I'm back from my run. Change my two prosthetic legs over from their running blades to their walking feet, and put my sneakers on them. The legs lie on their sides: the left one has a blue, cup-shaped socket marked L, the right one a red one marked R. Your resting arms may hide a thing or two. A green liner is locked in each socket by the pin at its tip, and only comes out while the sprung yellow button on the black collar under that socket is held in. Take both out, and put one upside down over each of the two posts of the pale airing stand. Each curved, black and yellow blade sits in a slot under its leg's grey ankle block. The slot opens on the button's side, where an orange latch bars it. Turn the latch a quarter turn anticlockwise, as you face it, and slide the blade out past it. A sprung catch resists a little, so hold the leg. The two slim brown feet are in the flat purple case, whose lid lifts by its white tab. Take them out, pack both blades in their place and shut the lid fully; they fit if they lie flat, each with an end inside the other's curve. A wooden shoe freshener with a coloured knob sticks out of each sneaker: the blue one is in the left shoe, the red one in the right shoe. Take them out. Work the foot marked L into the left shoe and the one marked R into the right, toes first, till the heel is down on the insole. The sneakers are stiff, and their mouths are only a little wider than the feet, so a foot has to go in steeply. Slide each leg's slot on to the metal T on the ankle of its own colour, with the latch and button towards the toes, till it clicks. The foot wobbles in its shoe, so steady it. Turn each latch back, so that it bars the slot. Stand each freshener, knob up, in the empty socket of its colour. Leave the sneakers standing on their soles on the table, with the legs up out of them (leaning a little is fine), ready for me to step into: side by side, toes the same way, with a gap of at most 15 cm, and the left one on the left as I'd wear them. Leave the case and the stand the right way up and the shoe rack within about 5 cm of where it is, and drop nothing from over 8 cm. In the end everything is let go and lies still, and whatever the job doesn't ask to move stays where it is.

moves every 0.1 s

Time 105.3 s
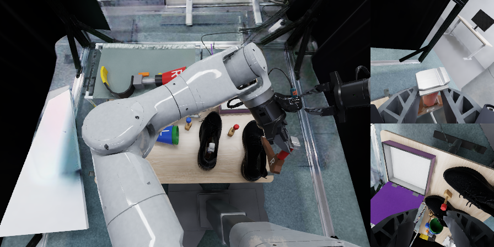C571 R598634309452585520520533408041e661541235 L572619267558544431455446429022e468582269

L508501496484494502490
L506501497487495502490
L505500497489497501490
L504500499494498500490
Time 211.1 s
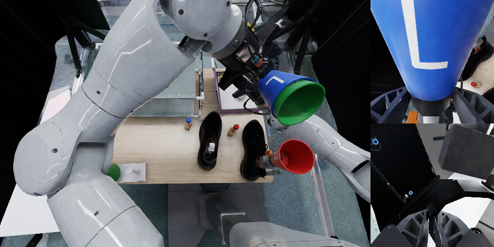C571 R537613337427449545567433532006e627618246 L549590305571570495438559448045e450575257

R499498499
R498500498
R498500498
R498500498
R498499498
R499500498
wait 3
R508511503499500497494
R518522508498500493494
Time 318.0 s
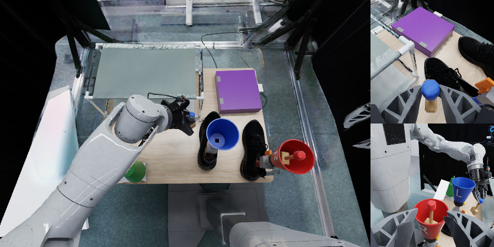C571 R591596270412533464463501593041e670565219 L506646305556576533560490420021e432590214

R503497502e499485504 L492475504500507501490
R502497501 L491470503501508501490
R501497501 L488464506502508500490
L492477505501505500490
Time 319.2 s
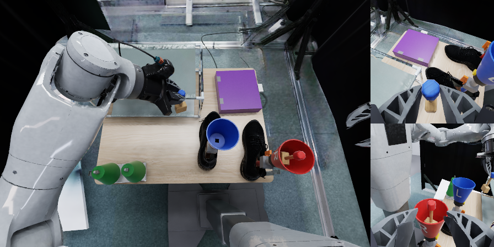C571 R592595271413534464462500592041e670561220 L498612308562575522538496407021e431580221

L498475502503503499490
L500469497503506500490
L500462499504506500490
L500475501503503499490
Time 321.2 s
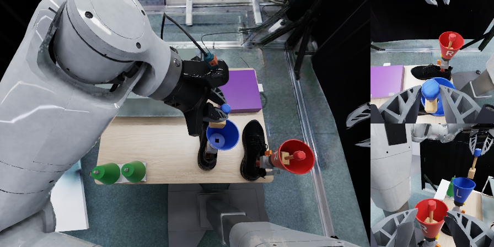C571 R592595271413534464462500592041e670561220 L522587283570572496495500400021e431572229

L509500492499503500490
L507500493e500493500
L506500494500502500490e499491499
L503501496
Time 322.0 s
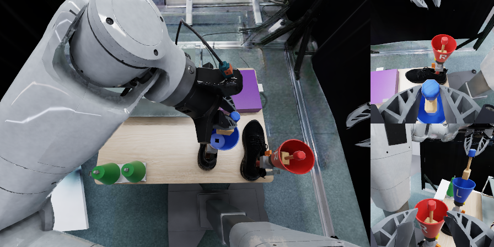C571 R592595271413534464462500592041e670561220 L526587279570571492490499401021e432570230

L502500499e499494499
Le499494497
hold
hold
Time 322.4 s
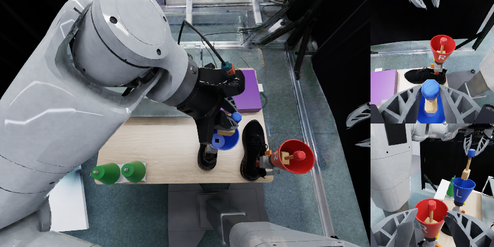C571 R592595271413534464462500592041e670561220 L527587278569571491489498401021e431569230

hold
L499515500
L499530500
L500536498
L500533498
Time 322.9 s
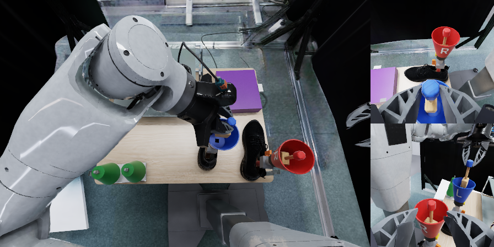C571 R592595271413534464462500592041e670561220 L527597279570571492489500401021e431570227

L500528498
L500523498
L500518498
L500513498
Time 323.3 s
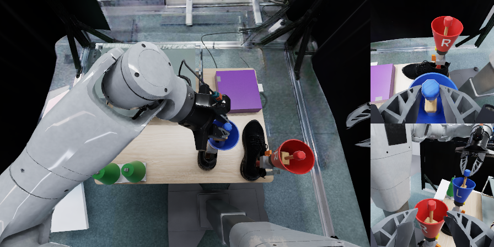C571 R592595271413534464462500592041e670561220 L527606279570571492489499401021e430571225

L500511498
L500510499
L500508499
L500507499
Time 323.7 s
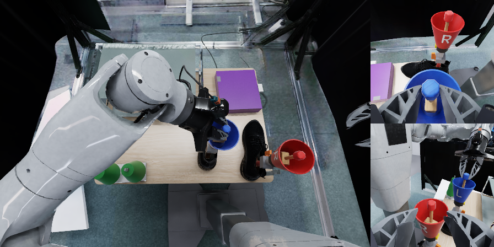C571 R592595271413534464462500592041e670561220 L527609279570571492489499401021e430572224

L499506499
L499506499
L500506499
L500506499
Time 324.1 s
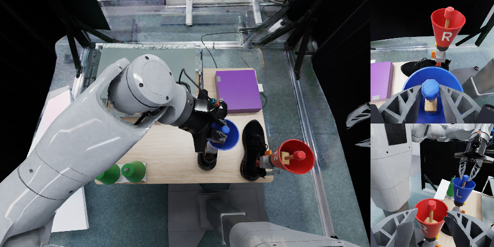C571 R592595271413534464462500592041e670561220 L526611279570571492489499401021e430572224

L500504499500500500522
L500502499500500500522
L500500499500500500517
hold
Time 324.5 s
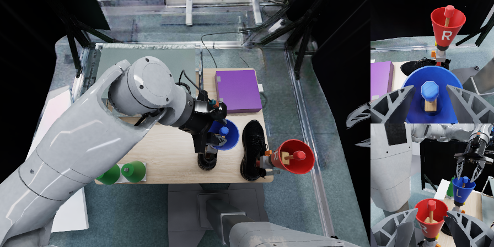C571 R592595271413534464462500592041e670561220 L526612279570571492489499401041e430572223

hold
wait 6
L487483502
L474467503
L467468508
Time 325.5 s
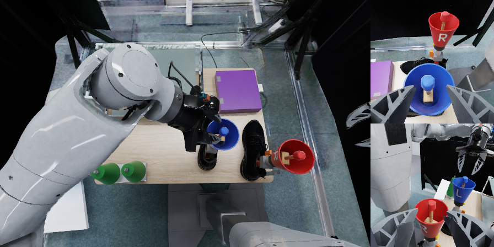C571 R592595271413534464462500592041e670561220 L520604278570571491489498401041e429570221

L469478507
L472484505
L482491504
L484495503
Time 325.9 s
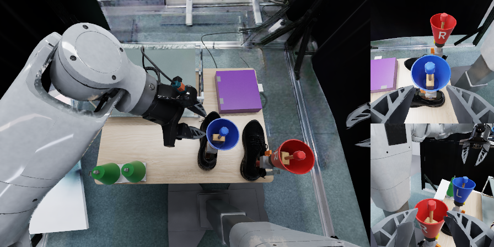C571 R592595271413534464462500592041e670561220 L510599280570571491489499401041e428568217

L483496501
L483495503
L487496503
L489497502
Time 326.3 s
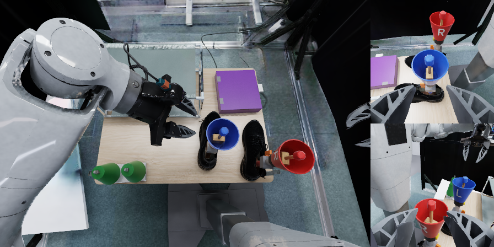C571 R592595271413534464462500592041e670561220 L505598280570571491489499401041e428567215

L491498501
L493498502
L494498502
L493498501
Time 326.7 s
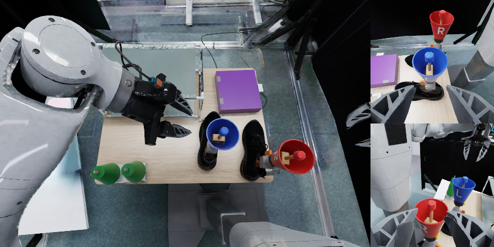C571 R592595271413534464462500592041e670561220 L502597280570571491489499401041e428566214

L493498501
L494498501
L496498501
L497499501
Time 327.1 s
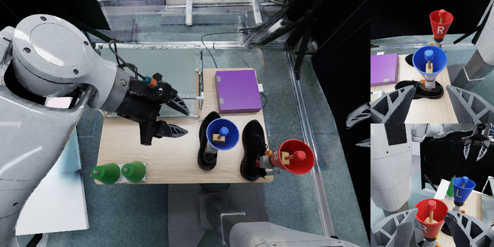C571 R592595271413534464462500592041e670561220 L501597280570571492489499401041e428566213

L498499501
hold
hold
hold
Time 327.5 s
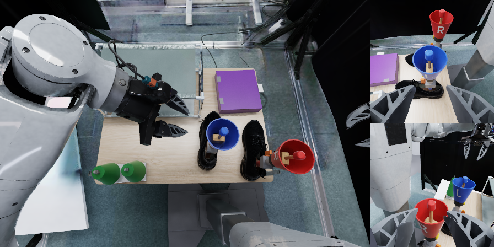C571 R592595271413534464462500592041e670561220 L500597280570571492489499401041e428566213

hold
hold
hold
hold
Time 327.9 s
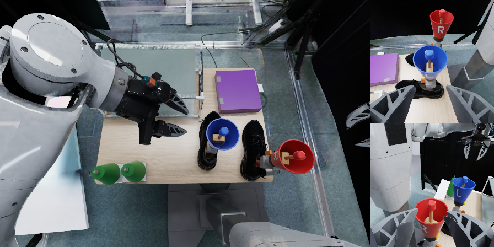C571 R592595271413534464462500592041e670561220 L500596280570571492489499401041e428566213

hold
hold
hold
hold
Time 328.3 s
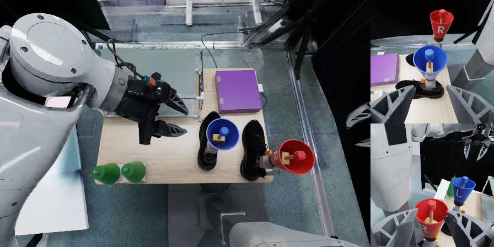C571 R592595271413534464462500592041e670561220 L500596280570571492489499401041e428566213

done
